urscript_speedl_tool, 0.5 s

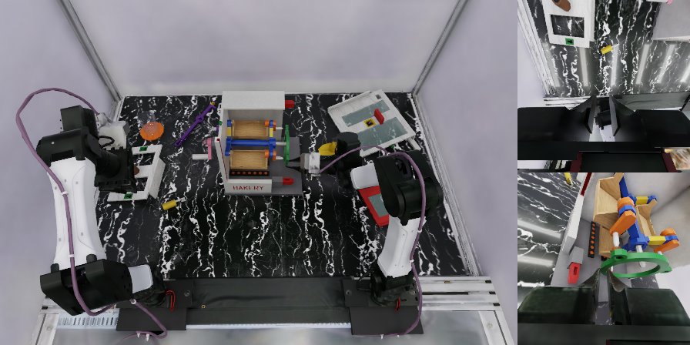R 86 876 560, -97 19 17, 3 -56 83, 12. L -334 714 393, 9 93 36, 99 -11 2, 26. Camera 959, -1 86 52, 100 1 0

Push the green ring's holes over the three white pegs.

speedl(in_tool([0.005, 0.003, 0.015, -0.02, -0.01, -0.05]), a=5) # right
rq_move(255) # right
speedl(in_tool([0.000, 0.000, 0.000, 0.00, 0.00, 0.00]), a=5) # left
rq_move(179) # left
